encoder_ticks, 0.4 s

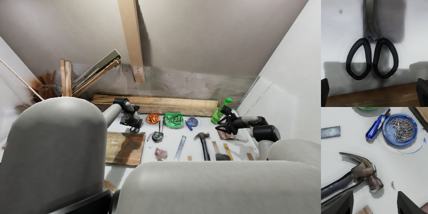R joints 30 22 31 -139 -26 30 -91, 421 -272 149, 37 52 -77, 82 -58 1, 41. L joints -17 36 -23 -92 46 76 8, 485 248 57, 12 -3 -99, -28 -96 0, 87. Torso joints 709. Base. Camera 65 62 673, 70 0 -72, 0 -100 0
2385,2300,2397,470,1752,2389,1009,41,1857,2453,1789,1004,2577,2913,2142,87,709,0,0,2048

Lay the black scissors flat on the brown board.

2385,2300,2397,470,1752,2389,1009,42,1912,2457,1802,993,2570,2836,2151,88,709,0,0,2048
